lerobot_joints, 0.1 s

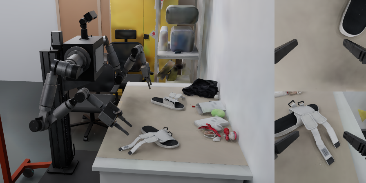R joints 76 -74 -73 -142 20 80 3, 326 -385 111, 77 -4 -64, -3 -100 2, 92. L joints -109 -84 107 -132 -10 132 -23, 393 396 98, 27 -1 -96, -3 -100 0, 92. Camera 523 -1773 840, -10 93 -34, 99 11 0
{"right_j1.pos": 76.1, "right_j2.pos": -74.3, "right_j3.pos": -72.7, "right_j4.pos": -141.7, "right_j5.pos": 20.5, "right_j6.pos": 79.6, "right_j7.pos": 2.8, "right_grip.pos": 100, "left_j1.pos": -108.9, "left_j2.pos": -83.6, "left_j3.pos": 107.5, "left_j4.pos": -131.7, "left_j5.pos": -9.9, "left_j6.pos": 132.2, "left_j7.pos": -22.5, "left_grip.pos": 100}

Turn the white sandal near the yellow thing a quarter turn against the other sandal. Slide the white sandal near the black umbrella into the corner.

{"right_j1.pos": 84.7, "right_j2.pos": -79.7, "right_j3.pos": -76.5, "right_j4.pos": -142.4, "right_j5.pos": 12.0, "right_j6.pos": 90.8, "right_j7.pos": 2.7, "right_grip.pos": 100, "left_j1.pos": -108.8, "left_j2.pos": -83.5, "left_j3.pos": 108.9, "left_j4.pos": -131.8, "left_j5.pos": -9.7, "left_j6.pos": 131.5, "left_j7.pos": -22.1, "left_grip.pos": 100}
